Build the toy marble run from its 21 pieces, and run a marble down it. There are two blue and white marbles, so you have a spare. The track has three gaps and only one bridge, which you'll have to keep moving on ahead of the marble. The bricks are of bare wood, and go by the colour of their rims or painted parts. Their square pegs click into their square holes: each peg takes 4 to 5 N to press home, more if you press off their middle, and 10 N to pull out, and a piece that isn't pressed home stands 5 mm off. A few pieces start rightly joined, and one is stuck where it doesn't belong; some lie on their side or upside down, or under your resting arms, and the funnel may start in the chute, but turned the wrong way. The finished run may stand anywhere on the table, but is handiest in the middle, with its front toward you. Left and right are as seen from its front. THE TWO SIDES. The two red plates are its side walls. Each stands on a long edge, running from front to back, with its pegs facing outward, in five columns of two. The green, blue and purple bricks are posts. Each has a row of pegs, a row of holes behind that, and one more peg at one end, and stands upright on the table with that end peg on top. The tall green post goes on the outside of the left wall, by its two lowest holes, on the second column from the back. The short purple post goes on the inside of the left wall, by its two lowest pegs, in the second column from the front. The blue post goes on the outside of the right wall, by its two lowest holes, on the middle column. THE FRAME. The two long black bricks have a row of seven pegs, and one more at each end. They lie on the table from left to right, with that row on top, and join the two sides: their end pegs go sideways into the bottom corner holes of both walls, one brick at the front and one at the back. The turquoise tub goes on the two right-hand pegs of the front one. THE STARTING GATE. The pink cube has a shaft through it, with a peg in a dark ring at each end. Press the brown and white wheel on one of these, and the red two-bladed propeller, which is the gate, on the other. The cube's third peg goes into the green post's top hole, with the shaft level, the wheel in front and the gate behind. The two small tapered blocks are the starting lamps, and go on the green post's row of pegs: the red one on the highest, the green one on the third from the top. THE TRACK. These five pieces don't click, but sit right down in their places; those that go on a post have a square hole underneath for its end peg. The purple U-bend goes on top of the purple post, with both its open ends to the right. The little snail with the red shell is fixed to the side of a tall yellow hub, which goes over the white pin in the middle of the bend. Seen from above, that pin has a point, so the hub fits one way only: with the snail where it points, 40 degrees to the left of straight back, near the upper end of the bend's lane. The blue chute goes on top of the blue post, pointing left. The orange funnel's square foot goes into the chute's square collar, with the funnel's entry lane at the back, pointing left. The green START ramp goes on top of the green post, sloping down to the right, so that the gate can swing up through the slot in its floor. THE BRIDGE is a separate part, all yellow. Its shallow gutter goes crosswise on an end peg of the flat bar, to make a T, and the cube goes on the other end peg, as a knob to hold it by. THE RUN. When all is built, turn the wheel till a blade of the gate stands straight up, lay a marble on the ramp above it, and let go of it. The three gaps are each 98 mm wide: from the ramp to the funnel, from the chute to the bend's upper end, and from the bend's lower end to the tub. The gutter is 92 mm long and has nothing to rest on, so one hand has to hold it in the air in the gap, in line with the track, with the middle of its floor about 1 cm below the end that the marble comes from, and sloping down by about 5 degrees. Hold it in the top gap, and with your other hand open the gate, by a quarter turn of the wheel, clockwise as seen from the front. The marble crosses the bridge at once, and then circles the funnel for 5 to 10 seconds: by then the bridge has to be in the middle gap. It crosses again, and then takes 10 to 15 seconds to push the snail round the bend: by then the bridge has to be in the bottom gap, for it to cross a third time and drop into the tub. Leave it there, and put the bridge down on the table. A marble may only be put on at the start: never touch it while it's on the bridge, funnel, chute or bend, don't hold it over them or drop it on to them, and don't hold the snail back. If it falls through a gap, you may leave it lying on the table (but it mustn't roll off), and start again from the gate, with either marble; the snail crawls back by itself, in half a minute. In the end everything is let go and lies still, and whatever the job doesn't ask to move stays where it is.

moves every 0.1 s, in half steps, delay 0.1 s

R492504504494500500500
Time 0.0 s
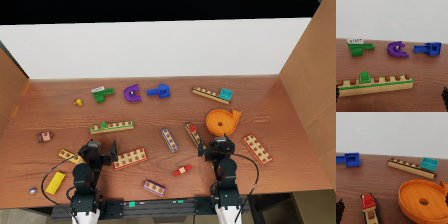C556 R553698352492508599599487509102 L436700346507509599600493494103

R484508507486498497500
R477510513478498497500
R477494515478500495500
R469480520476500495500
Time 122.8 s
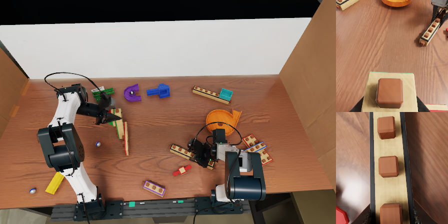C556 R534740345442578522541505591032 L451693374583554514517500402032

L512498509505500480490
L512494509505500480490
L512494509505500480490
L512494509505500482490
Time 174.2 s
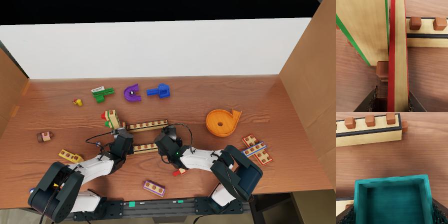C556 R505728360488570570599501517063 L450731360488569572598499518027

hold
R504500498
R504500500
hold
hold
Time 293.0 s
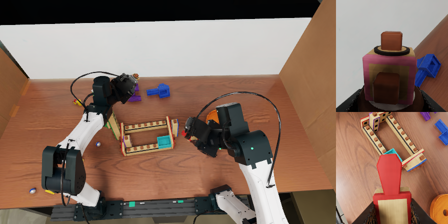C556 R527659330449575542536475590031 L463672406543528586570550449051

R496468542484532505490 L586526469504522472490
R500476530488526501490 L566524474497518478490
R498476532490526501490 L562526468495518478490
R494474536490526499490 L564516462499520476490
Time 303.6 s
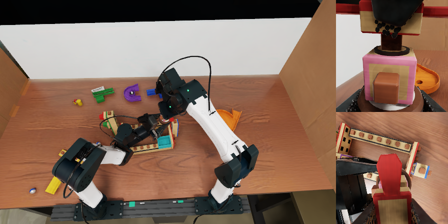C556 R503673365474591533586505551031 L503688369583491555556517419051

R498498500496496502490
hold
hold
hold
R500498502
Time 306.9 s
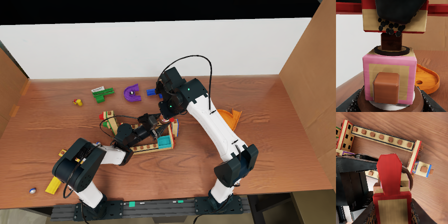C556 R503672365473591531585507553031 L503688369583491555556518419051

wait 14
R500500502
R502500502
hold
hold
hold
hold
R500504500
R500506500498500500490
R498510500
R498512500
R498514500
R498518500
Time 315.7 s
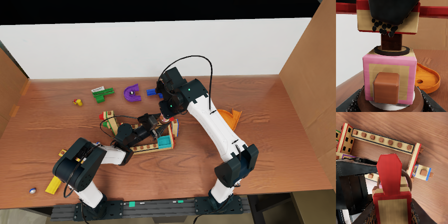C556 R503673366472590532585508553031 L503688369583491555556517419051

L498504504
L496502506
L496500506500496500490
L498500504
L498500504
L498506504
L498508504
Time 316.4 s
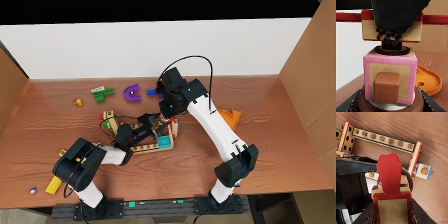C556 R503673366471591531585508553031 L503687369582489556557518420051

L498508504
L498508504496496502490
L498508504
L498508506
L498508506
L496508506496496502490
L496508506496496502490
L496508506
L498508506
L498504504498496500490
L498498502500498498490
L498496504
L498494502502498498490
L498492502
L498490502504498496490
L498490500
L498492500
L498494500
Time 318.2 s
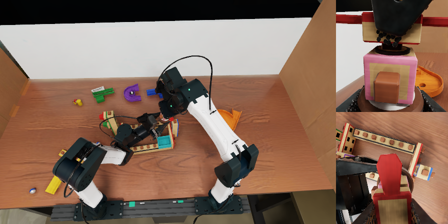C556 R503673366471590532584509553031 L502686369582488556558519420051

L500494500
L500494500
L500496500
L498496500
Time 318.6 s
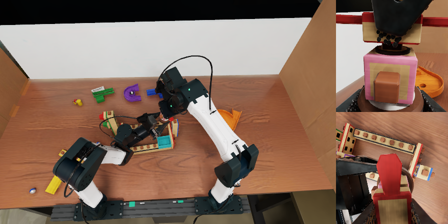C556 R503673366471590532584509553031 L502686369582488556558519421051

L498496500
L500496500
L500496498
L500496500
L498496500
L498496500
R500514498500500492490 L500482498506500496490
R500526496501498486490 L500470496510502495490
R504534494497500486490 L500450494519502491490
R506546492489500485490 L503432490525504487490
R509560490483500483490 L505412486531506484490
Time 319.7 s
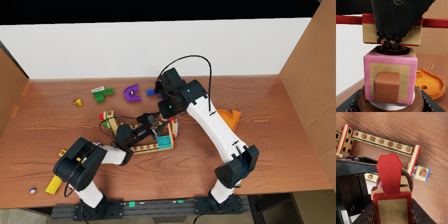C556 R502672366472590535584505554031 L502685369581486556558520421051

R510574493479502481490 L505394484535506482490
R510572493479502483490 L505396486535506484490
R510572493479502483490 L503398486533506484490
R506556498483502487490 L503430490521504489490
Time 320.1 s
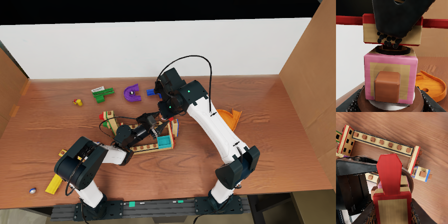C556 R502671366472589536584505554031 L502684369581484556558521422051

R504544502489502489490 L502462494510504495490
R502536504492502492490 L500484498502502500490
R500526506494502496490 L500506500494502504490
R502524506496502496490 L502508498494502504490
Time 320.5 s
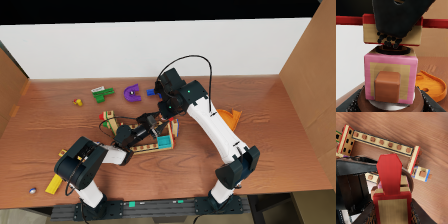C556 R502672366473590535584504554031 L502685369581485556558521421051

R500516502 L502506498494502502490
R498514500 L500502496
R498512500
R500512500 L502502496
R500512500 L502502496
R500512502
R498512500
R498512500
R498512500
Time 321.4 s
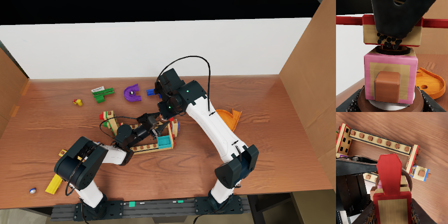C556 R503673366474590535584503553031 L502686370581487557558520421051

R500510500
R500510500
R498510500
R498510500
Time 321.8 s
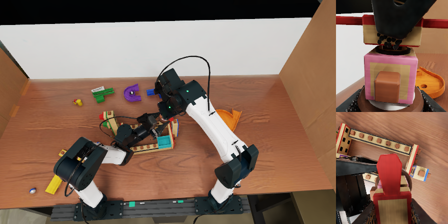C556 R503673366474590535585503553031 L502686369581487557558519421051

R498510500
R498506500498500500516
R500500498500500500516
R500492498500500500513
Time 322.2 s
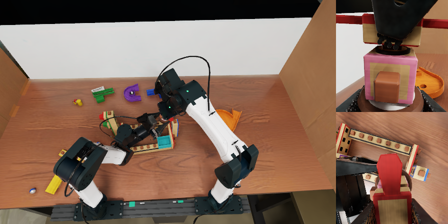C556 R503673366475590535585503553039 L502685369581487556558518421051

R498478498 L500508500
R496464498502498506500 L500512502
R494448500503494510500 L500512502
R496446500507480516500 L502512502
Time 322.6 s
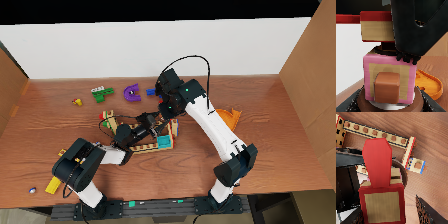C556 R505673364479592532585501553045 L502684369582486556558518420051

R498452502509466523500 L502512502
R502464500508456529500 L500512502
R504468496514452531500 L500512502
R508472492518450531500 L500514502
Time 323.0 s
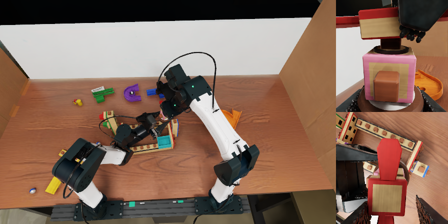C556 R505671364468591527575507565045 L502684369582486556558518420051

R513472489522450529500 L502514502
R515472491526452528500 L500514502
R516474493530454528500 L500514502
R521476491533456526500 L498514504
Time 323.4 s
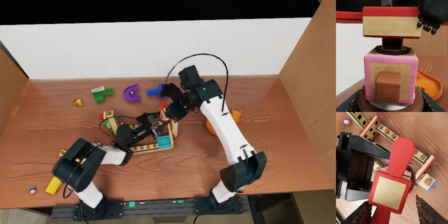C556 R506670363449583523556512582045 L503684369582486555557518420051

R521478491535456526500 L498514504
R519478489537458526500 L498512504
R507476482538454530500 L498512504
R503472478540456530500 L500512504494502502490
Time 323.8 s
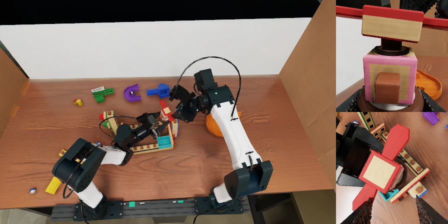C556 R512670364438574525540503592045 L503684369582486555557518420051

R499466476542456532500 L502510504488508497490
R498458472544456535500 L504508504480514493490
R500456470546458537500 L506508504476518491490
R500456468550460535500 L508512502467524490490
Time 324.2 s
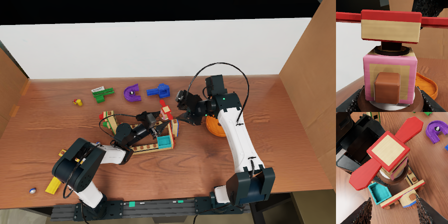C556 R516671363428564525524489596045 L503683369583485553555512417051

R502454466550462535500 L510516501461528490490
R502452464552462535540 L508516498457532487490
R504454466554464533540 L508516496455534487490
R504456464554466533531 L506522496451534489490
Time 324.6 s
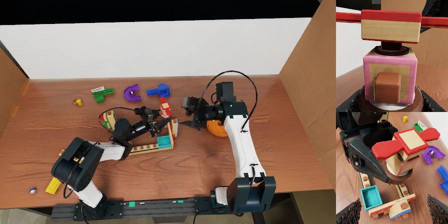C556 R519670360418550527513471595076 L504681369589486544544495410051

R506456464556468533514 L506528496448534493490
R506456464558472531506 L504528494448534495490
R506458466558472531500 L500526494448534495490
R501474480555474527500 L498526494448532495490
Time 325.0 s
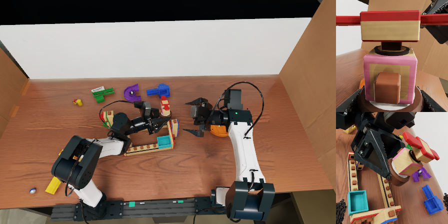C556 R521669358411536528507448585098 L504680368594489532528472408051

R496488498553476525500 L496528494446532497490
R485506515535480522500 L494528494446532499490
R477514519515484519500 L492526494450530501490
R475512513497488516500 L494526496458524502490
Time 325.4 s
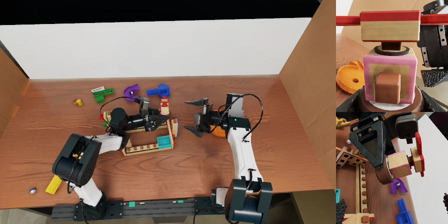C556 R522671362407522531504424565098 L503679367598491520513451414051

R470514506485490515500 L494528496464520502490
R468508504487490513500 L494528498468516504490
R470510504485492513500 L494528502472512504490
R474512504483494511500 L494524504478510503490
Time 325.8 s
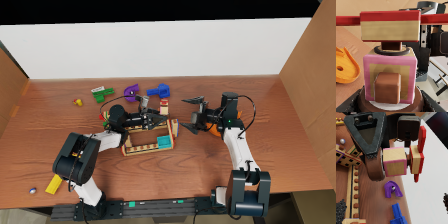C556 R518674367406517529505422563098 L502679366599493512505438422051

R480508499483496509500 L496522506484508503490
R480504495486496507500 L496524508488504503490
R480500495490494507500 L498526508492502504490
R478498495492494508500 L497528510494500504490
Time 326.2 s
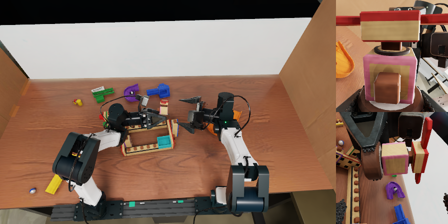C556 R516676369406516529507424565098 L502679365599494508502433425051

R478500495492494506500 L497526512494500504490
R476500493490494505500 L497526512494500504490
R480498493494494506500 L497526512494500504490
R486496491494494506500 L497526512494500504490
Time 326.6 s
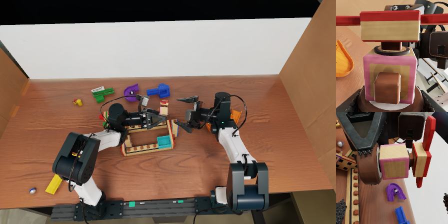C556 R513677370406516529507425566098 L502679365600494508502433426051

R491496489494494506500 L497526512494500504490
R491496487494494506500 L497526512
R491496487494492506500 L497526512
R493494488494492504500 L497526514
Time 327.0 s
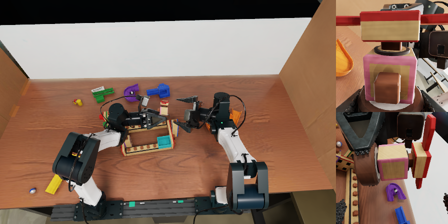C556 R513677370406516529508426566098 L502679364600494507502433426051

R493494488496492504500 L497526514
R493490488500492504500 L497526514
R493486490502492504500 L497526514
R493486490502492504500 L497526512
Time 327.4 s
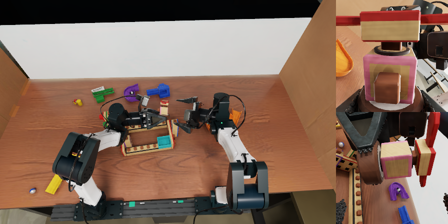C556 R513678370406517529508428568098 L502679365600494507502432426051

R493486490502492504500 L497522510
R493486490502492504500 L498512504
R493486490502492504500 L498508504
R493486490502492504500 L498508504
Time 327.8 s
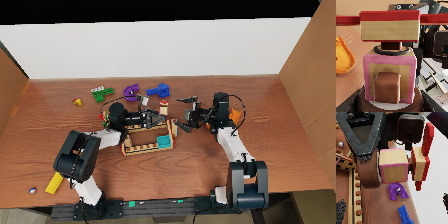C556 R513678370406517529508428568098 L502681366600495508502431428051

R493486490502492504500 L500508504
R494488492500494504500 L500508502
R496490496 L500508502
R498494498 L500508502
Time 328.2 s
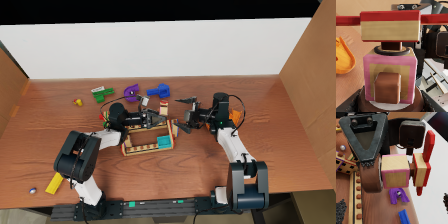C556 R512677369405516526507427568098 L502681366600495508502431428051

R500494500 L500508502
R500496500 L500508502
R500496500 L500508502
R500496500 L500506502
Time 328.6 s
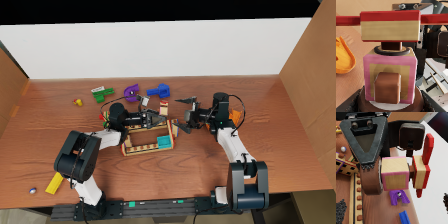C556 R512677368405515526507427568098 L502681366600496508503431428051

R500496500
R500496500
R500496500
R500496500
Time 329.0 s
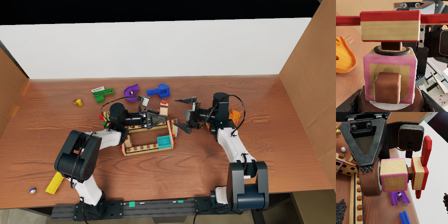C556 R512677368405515526507428569098 L502682366600496508503431428051

R500496500
R500496500
R492496502
R484498503
R472502506
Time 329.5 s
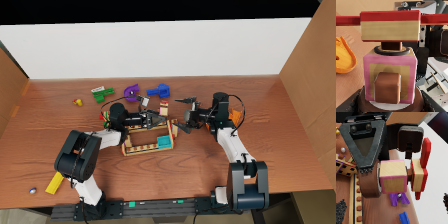C556 R511676368404514525507427568098 L502682366600496508503431428051

R465508512498502502500
R459514520494504502500
R457524522488506499500
R463526522486508499500
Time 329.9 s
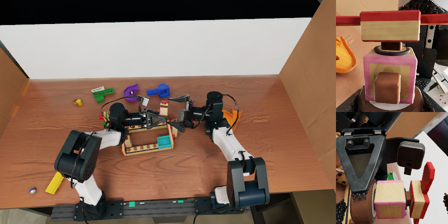C556 R504674368403512521505424565098 L502682366600496508503431428051

R471520522490510499500
R481516523492510498500
R485514521494510498500
R493510520496510498500
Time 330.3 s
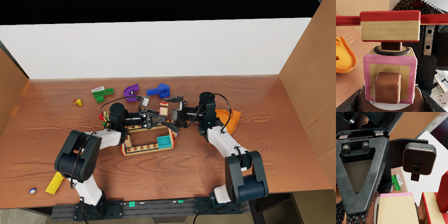C556 R498677369403512520505427568098 L502682366600496508503431428051

R497506520498510498500
R501506518498508498500
R501506516498508498500
R501504516500508498500
